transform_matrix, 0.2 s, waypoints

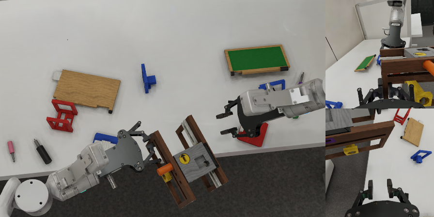R 524 -87 146, 4 77 -64, 97 13 22, 28. L 492 70 185, 38 -92 -8, -92 -37 -12, 9. Camera 193 89 1060, 38 -5 -92, -12 -99 0
right matrix: -0.247 0.968 0.042 0.524 0.628 0.127 0.767 -0.087 0.738 0.216 -0.640 0.146; gripper: 0.028
left matrix: -0.086 -0.921 0.379 0.492 -0.118 -0.369 -0.922 0.070 0.989 -0.124 -0.077 0.185; gripper: 0.009

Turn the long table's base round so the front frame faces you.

right matrix: -0.234 0.972 0.018 0.525 0.632 0.138 0.763 -0.084 0.739 0.190 -0.646 0.148
left matrix: -0.118 -0.963 0.242 0.499 -0.094 -0.232 -0.968 0.048 0.989 -0.137 -0.063 0.176; gripper: 0.000
